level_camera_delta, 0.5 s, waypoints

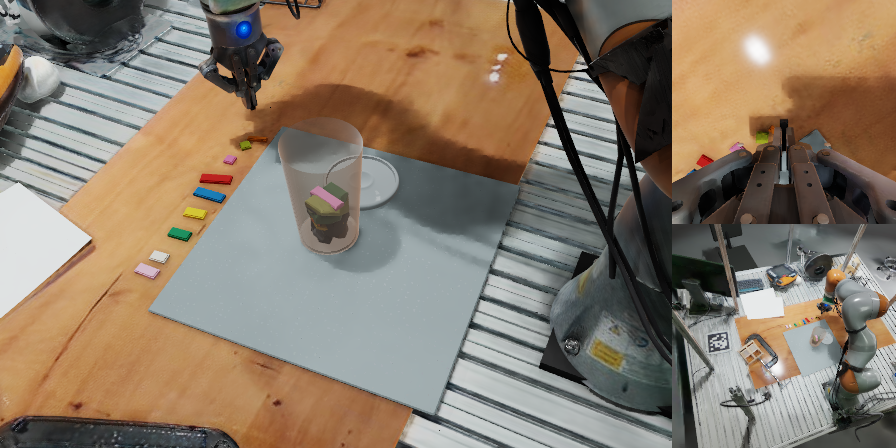R -173 673 874, 1 100 0, 88 0 47, 6. Camera 739, -4 74 67, 100 6 0

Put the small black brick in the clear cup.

R572373365500500500494
